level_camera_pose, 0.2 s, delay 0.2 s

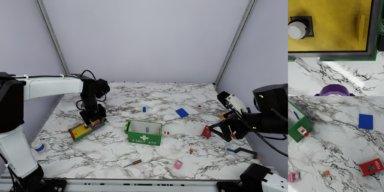R 286 406 335, -43 69 58, 81 1 59, 95. L -229 561 442, -1 100 -2, 77 2 63, 49. Camera 643, 1 65 76, 100 -1 0
R571602334457569558581501559095 L443640361499600498577502563049

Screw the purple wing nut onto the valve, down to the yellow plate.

R571602334457569558581500559095 L435635363501600499547500589005
